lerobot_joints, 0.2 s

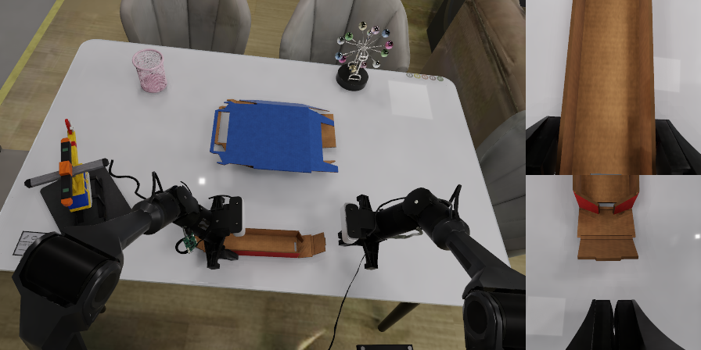R joints -2 98 -56 33 51 -109, 299 -199 62, 4 44 -90, 100 2 5, 0. L joints -24 112 -60 -48 44 100, 290 57 26, 1 -54 -84, -100 -2 0, 56. Camera 6 47 814, 51 -6 -86, 3 -100 9
{"right_j1.pos": -2.1, "right_j2.pos": 97.8, "right_j3.pos": -56.2, "right_j4.pos": 33.1, "right_j5.pos": 51.2, "right_j6.pos": -109.4, "right_grip.pos": 0, "left_j1.pos": -23.8, "left_j2.pos": 112.3, "left_j3.pos": -60.2, "left_j4.pos": -47.6, "left_j5.pos": 43.8, "left_j6.pos": 99.9, "left_grip.pos": 62}

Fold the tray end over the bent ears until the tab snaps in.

{"right_j1.pos": 0.8, "right_j2.pos": 103.0, "right_j3.pos": -52.8, "right_j4.pos": 39.1, "right_j5.pos": 45.2, "right_j6.pos": -113.2, "right_grip.pos": 0, "left_j1.pos": -23.8, "left_j2.pos": 112.3, "left_j3.pos": -60.2, "left_j4.pos": -47.6, "left_j5.pos": 43.8, "left_j6.pos": 99.9, "left_grip.pos": 62}
